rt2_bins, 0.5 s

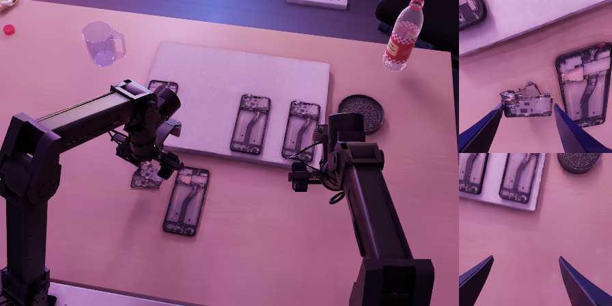R 328 -242 129, 39 8 -92, 18 -98 -1, 86. L 336 143 42, 0 0 -100, -32 -95 0, 65. Camera -227 -137 1066, 53 9 -84, 17 -99 0

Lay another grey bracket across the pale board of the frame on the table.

0 128 128 128 128 128 128 1 138 88 128 128 128 160 95
